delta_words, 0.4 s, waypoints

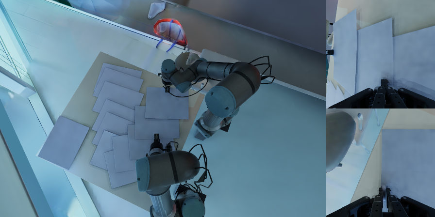R 26 1353 531, 0 100 -1, -3 -1 -100, 9. L -40 1358 208, -1 76 65, 1 65 -76, 0. Camera 1373, 0 96 27, 100 0 0

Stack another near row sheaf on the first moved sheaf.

R right 24 up 3 away 41 cw 5 close 9 L tipaway 0
